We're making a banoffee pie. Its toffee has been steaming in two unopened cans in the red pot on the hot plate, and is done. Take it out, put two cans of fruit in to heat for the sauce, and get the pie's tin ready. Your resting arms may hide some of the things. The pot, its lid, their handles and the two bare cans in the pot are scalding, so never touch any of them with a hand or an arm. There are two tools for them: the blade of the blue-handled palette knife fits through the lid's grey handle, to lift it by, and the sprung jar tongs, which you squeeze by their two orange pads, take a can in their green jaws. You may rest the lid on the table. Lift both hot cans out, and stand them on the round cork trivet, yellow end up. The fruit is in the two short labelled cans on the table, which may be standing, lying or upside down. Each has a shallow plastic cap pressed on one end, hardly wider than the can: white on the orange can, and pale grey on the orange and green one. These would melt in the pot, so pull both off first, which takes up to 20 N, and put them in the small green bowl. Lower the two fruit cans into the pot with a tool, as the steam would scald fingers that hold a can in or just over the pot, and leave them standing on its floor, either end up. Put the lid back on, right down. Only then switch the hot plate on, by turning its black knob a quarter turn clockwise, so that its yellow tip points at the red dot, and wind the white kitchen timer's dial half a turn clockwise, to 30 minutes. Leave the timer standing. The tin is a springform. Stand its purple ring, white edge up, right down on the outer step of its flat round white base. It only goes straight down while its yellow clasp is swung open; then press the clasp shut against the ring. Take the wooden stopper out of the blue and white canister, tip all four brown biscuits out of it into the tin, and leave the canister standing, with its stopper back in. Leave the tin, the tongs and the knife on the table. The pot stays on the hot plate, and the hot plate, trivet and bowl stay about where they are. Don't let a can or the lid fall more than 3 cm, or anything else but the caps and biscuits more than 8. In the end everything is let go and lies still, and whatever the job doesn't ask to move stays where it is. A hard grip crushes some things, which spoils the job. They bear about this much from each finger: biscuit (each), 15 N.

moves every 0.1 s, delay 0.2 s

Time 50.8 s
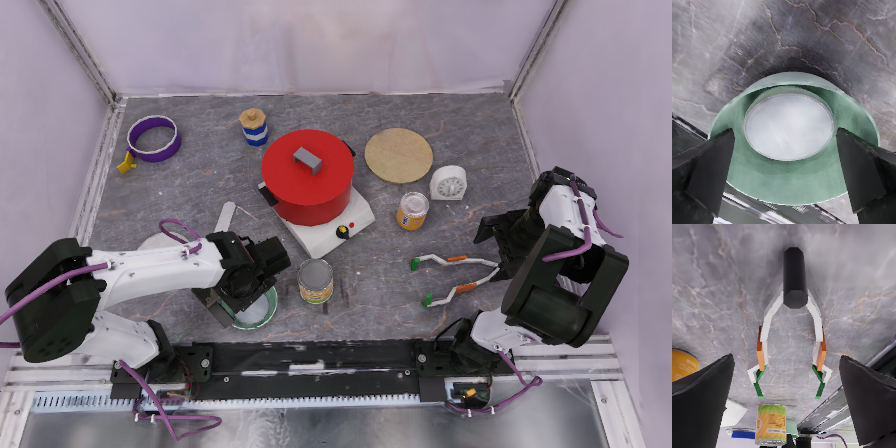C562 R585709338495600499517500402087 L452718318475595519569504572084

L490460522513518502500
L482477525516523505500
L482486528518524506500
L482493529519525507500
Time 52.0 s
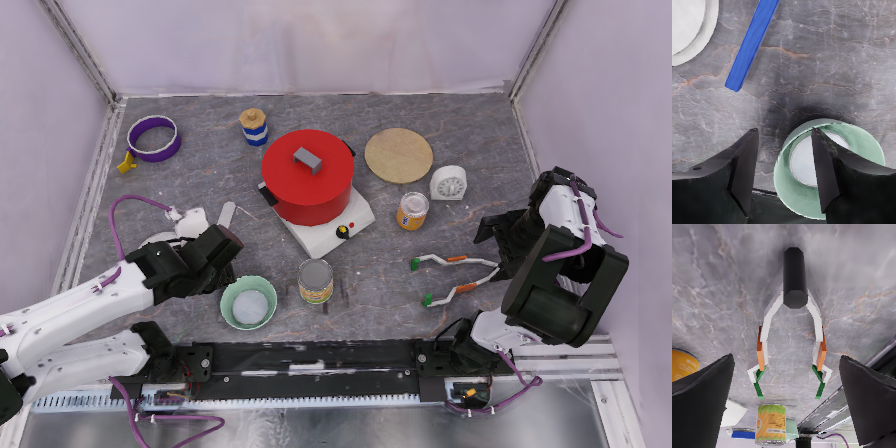C562 R585709338495600499517500402087 L437706331489582556596494527045

L499488534522529502500
L499487534522529502500
L500487534522529502500
L499487530520524502500
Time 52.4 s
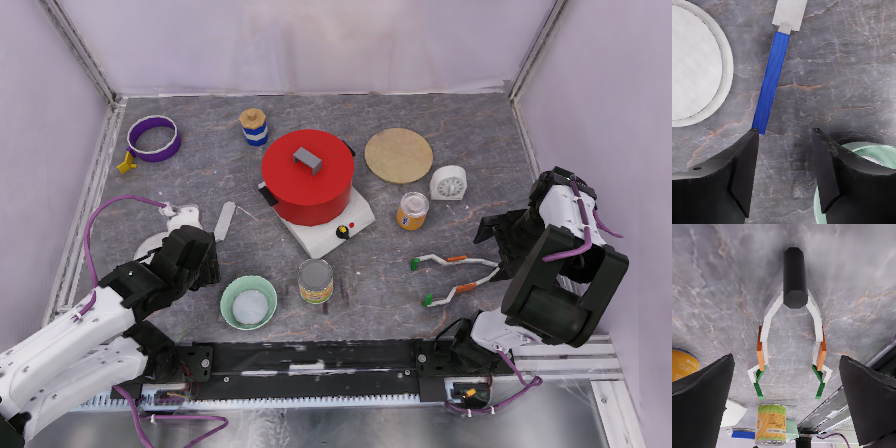C562 R585709338495600499517500402087 L431707337498573569600496507045

L499487528518520501500
L505485522515516500500
L510484519513512499500
L513482516512509498500
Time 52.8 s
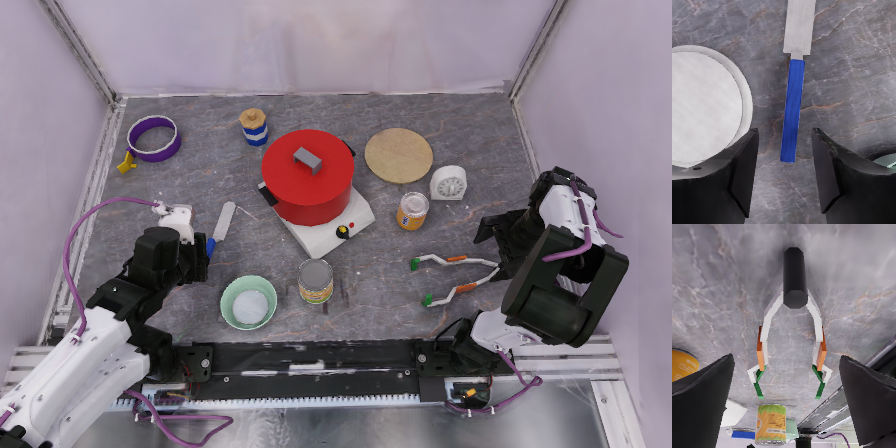C562 R585709338495600499517500402087 L425708341507565575600499492045

L512482515510507498500
L510484513509505498500
L510484513509504498500
L509485513509503497500
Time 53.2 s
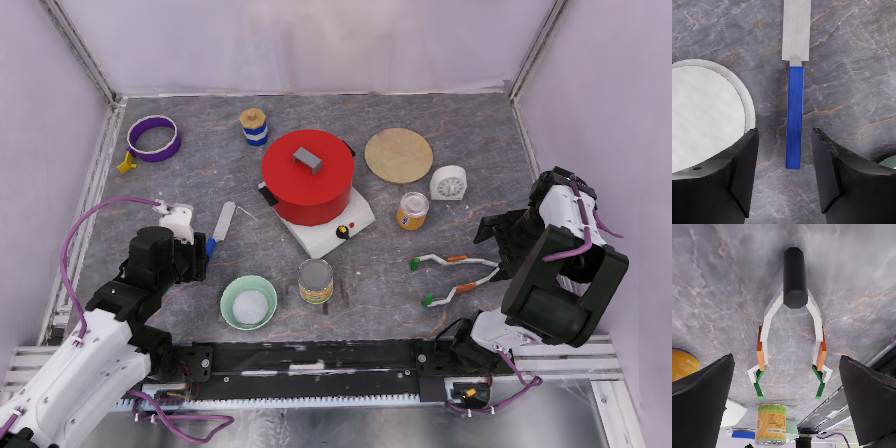C562 R585709338495600499517500402087 L426708343510563577599501486045

L507487511507502497500
L504490508505501498500
L501494505503500499500
L500497503
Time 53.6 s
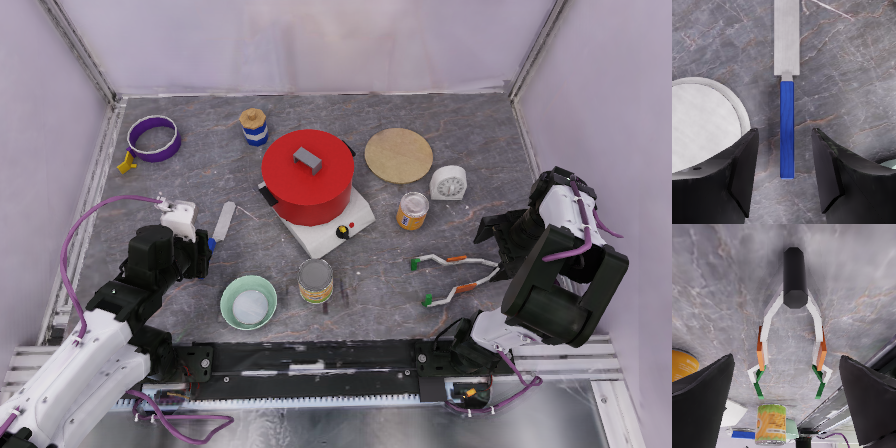C562 R585709338495600499517500402087 L428705345514559580598500483045

hold
hold
hold
hold
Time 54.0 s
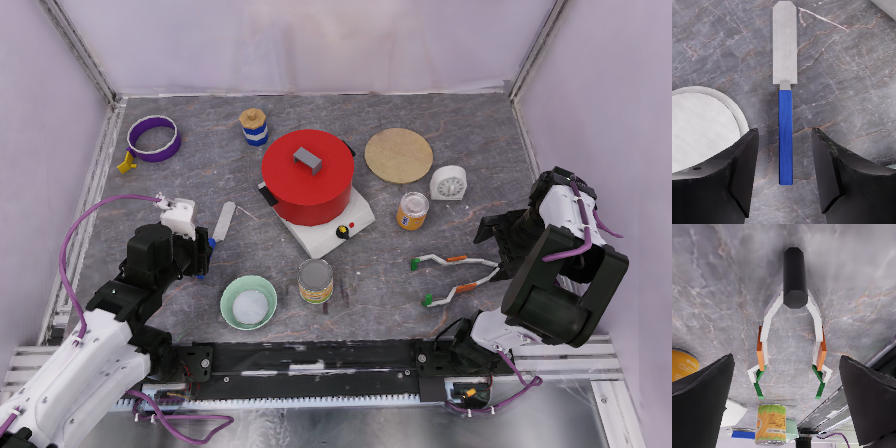C562 R585709338495600499517500402087 L428704346515556581598500482045

hold
L500502502501499501500
L502503504503500501500
L504512507503500501500
L503520509503500500500
L501521507
L500518506
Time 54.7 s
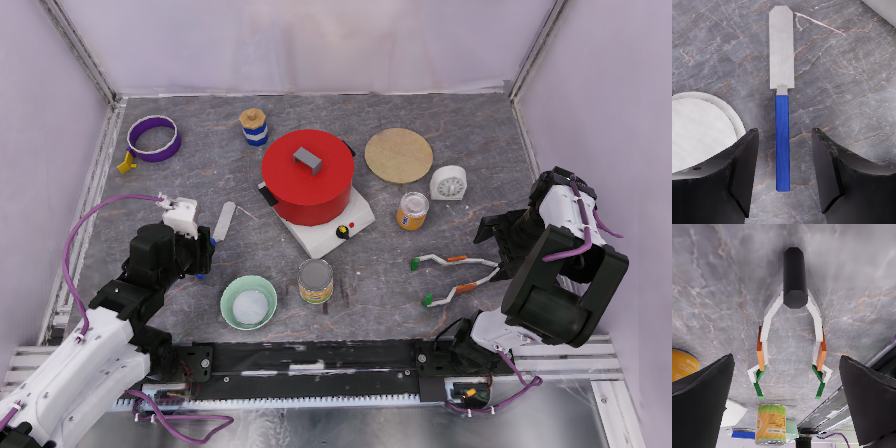C562 R585709338495600499517500402087 L429705347516556582598500481045

L501510507504499500500
L500511507504499500500
L499509505503499500500
L498509503
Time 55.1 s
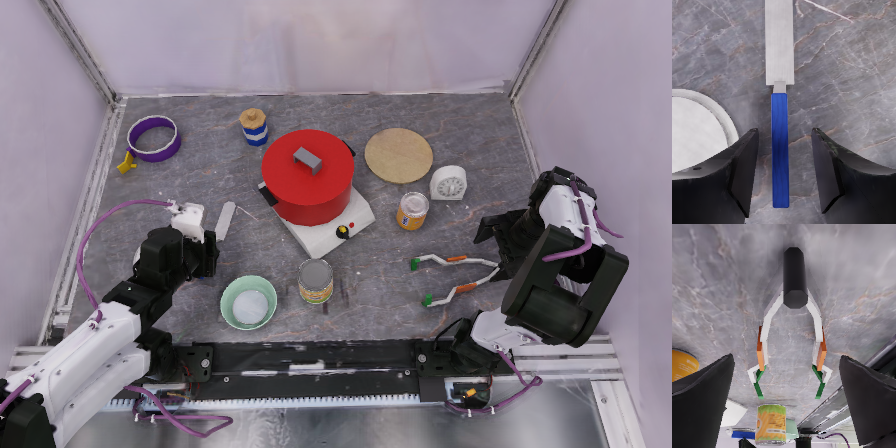C562 R585709338495600499517500402087 L430712348515557581598500481045

L498508501501499501500
L497509500
L497510499500499501500
L496511498499499502500
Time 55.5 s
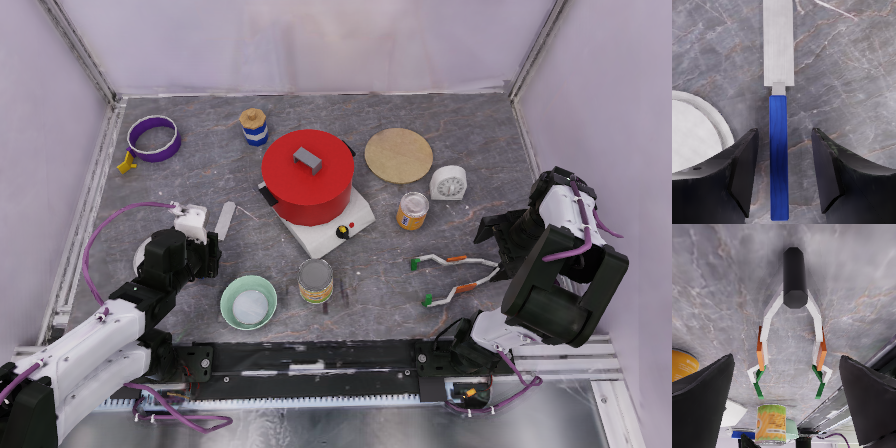C562 R585709338495600499517500402087 L430715349515557581598500481045

L497509498
L497506498
L496504499
L496503499
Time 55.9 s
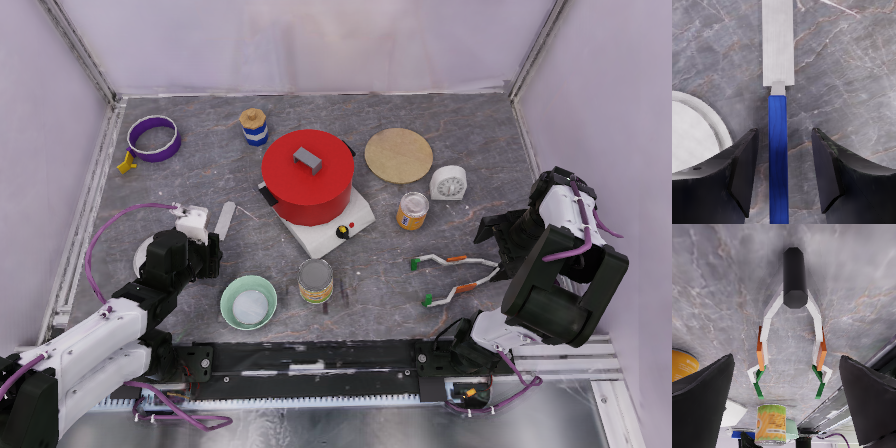C562 R585709338495600499517500402087 L430717349515558580598500481045

L496503499
L497504498
L497503498
L497502499
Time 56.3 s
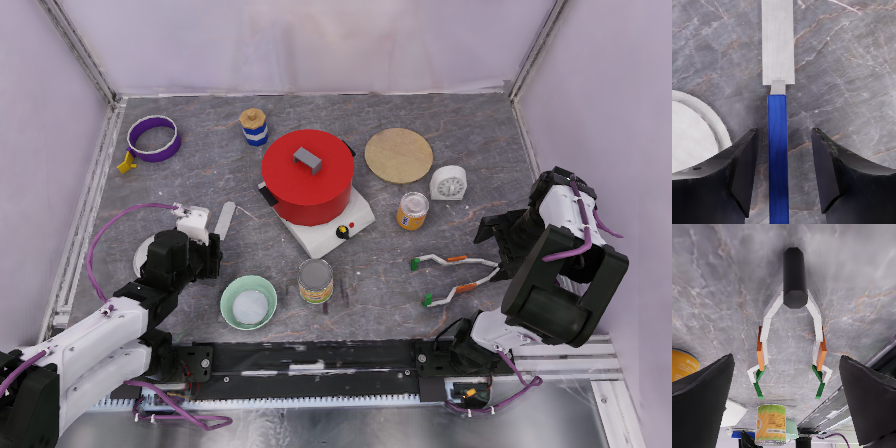C562 R585709338495600499517500402087 L430717349515558580598501481045

L498500500
hold
hold
hold
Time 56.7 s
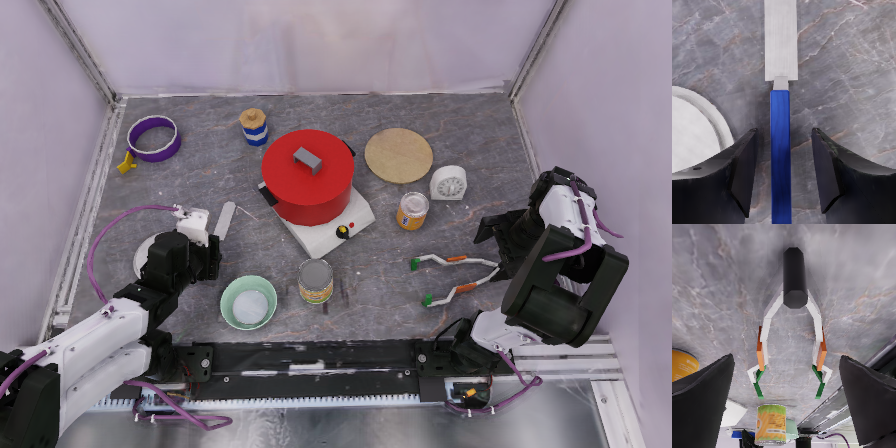C562 R585709338495600499517500402087 L429718348514558580598502482045

hold
hold
hold
L500500500500500499460
L500500499500500499460
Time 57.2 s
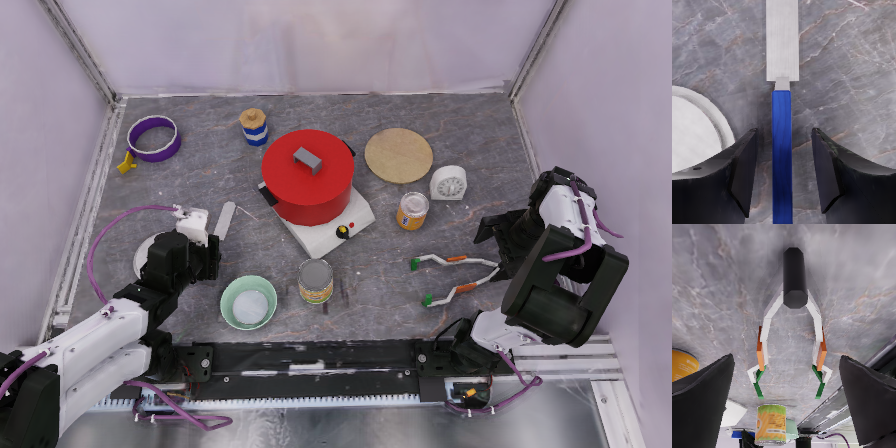C562 R585709338495600499517500402087 L429718349514558580598502482045

L500500499500500500467
L501500500500501500487
L501500500500501500487
L500500500500500500487
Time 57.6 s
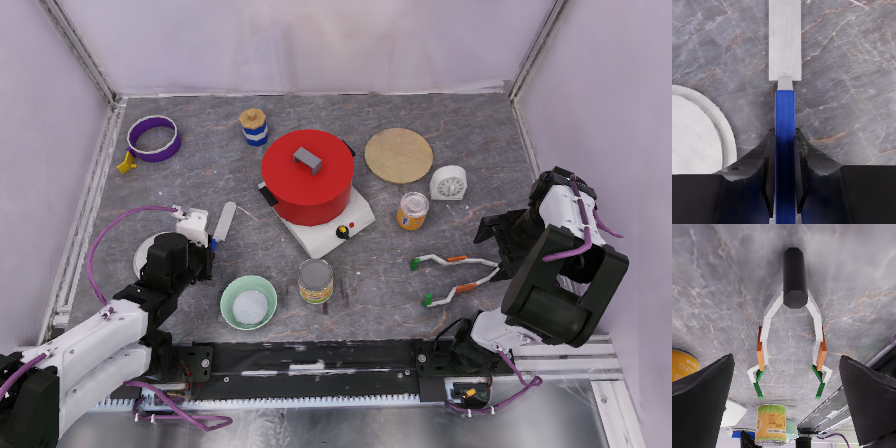C562 R585709338495600499517500402087 L429718348514558581598502482014

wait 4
L499495497497501500490
L498491493495501501490
L500473494496503501490
L502457497497504501490
L505440503499508500490
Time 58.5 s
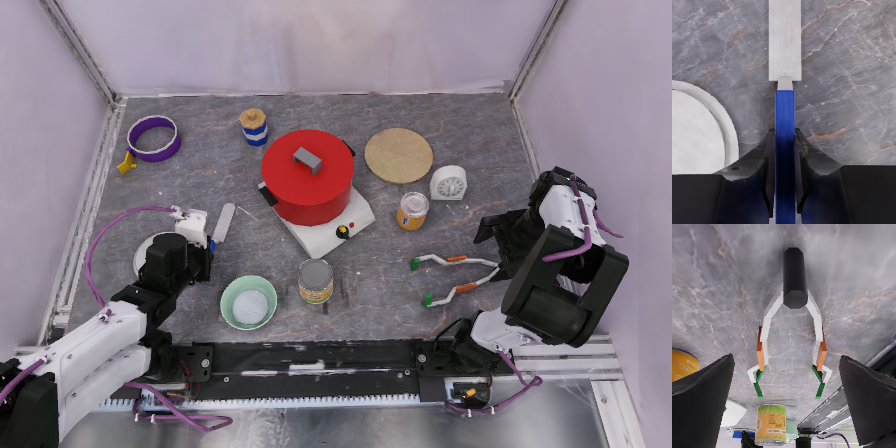C562 R585709338495600499517500402087 L428717347513559580598502482014

L505434504500511500490
L508433500500515499490
L512432496501519499490
L524437491503523498490
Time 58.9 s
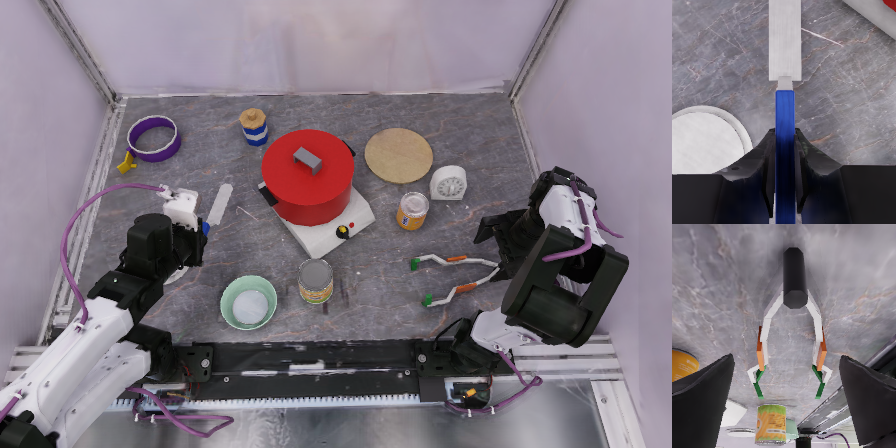C562 R585709338495600499517500402087 L429698350518555582597502477014

L534440488506525497490
L549454487507526495490
L560463489508527495490
L559476494506524495490
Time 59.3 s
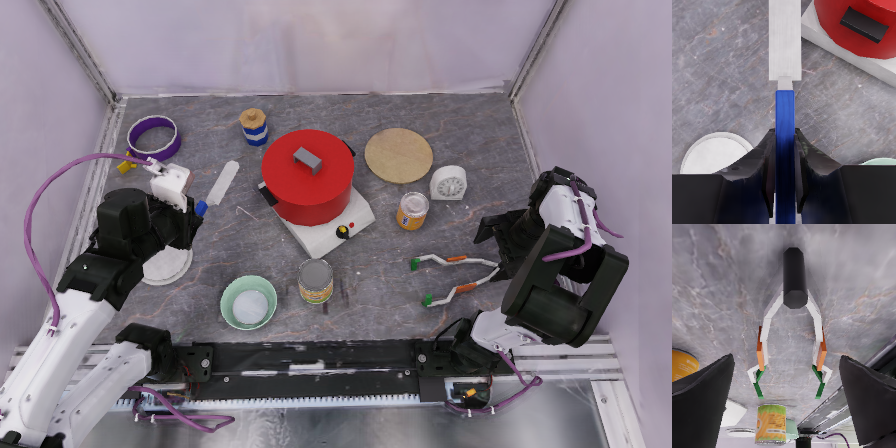C562 R585709338495600499517500402087 L434679351532550581592502461014

L552479502506519495490
L534481507505511496490
L521479507506506495490
L511476506507503495490
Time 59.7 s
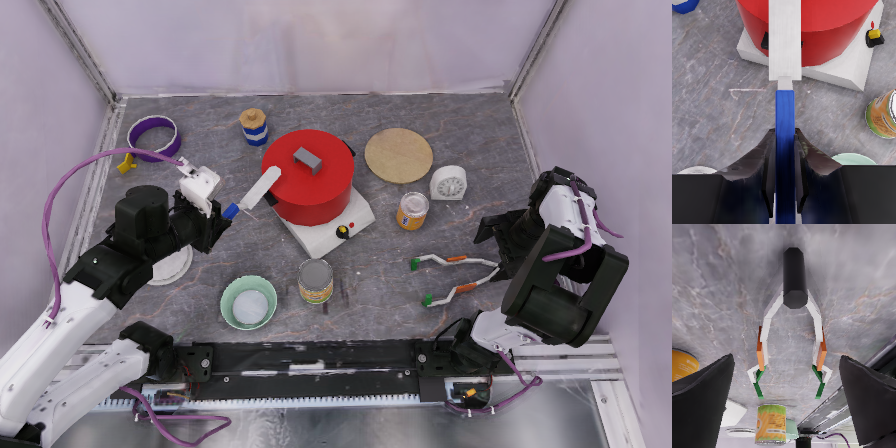C562 R585709338495600499517500402087 L450677348551548571581502441014

L508473505507502494490
L507476504506502495490
L507478503505502495490
L506480503505502496490
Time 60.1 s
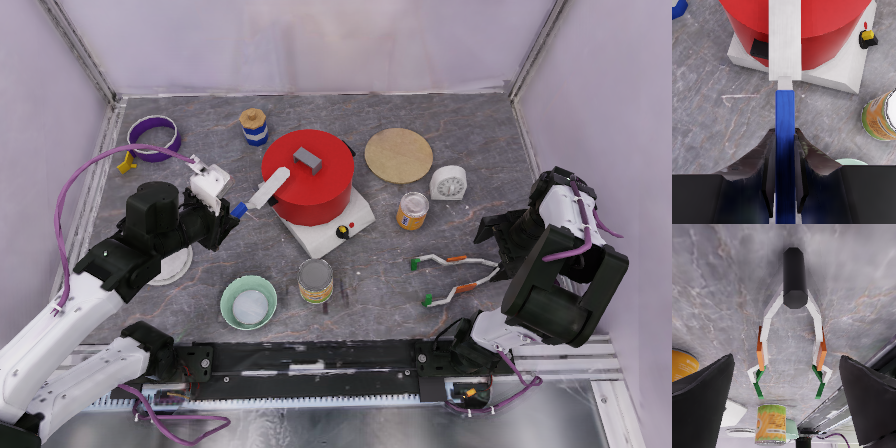C562 R585709338495600499517500402087 L452677349553548570579501439014

L505487501503501497490
L503494500
hold
hold
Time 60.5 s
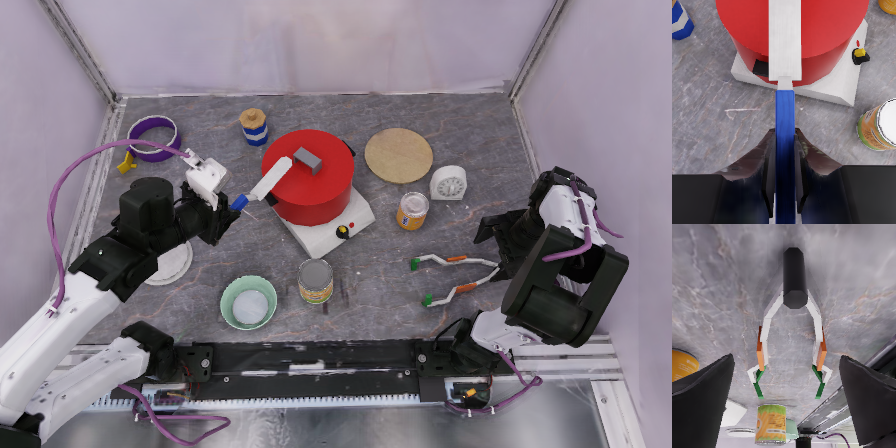C562 R585709338495600499517500402087 L454672350555543571579502438014

hold
L500502499
hold
L499502500
L499502500
L499502500
